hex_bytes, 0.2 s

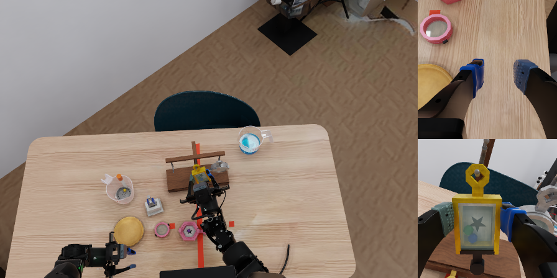R -41 1159 433, -22 6 97, 94 -26 23, 46. L -257 1226 174, 79 61 8, 10 0 -99, 33. Camera 1299, -1 90 44, 100 1 0

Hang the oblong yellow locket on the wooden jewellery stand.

80280180B7F5810804FFF800800800800800800A50
